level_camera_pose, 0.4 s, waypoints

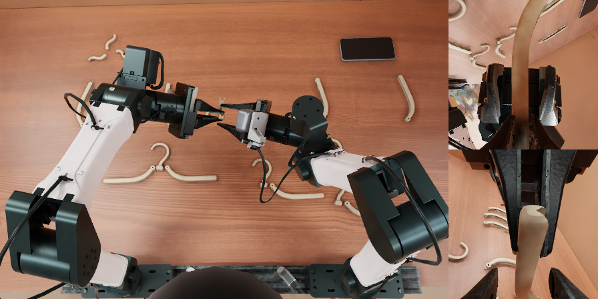R -20 750 324, -94 11 31, 22 -49 85, 39. L -35 718 310, 85 52 7, 21 -47 86, 11. Camera 930, -3 95 31, 100 3 0
R495688331406511531522451585039 L491679328585552507521453586011

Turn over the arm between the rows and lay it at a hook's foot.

R495690332407512533524453585040 L491679328585552507522453586000
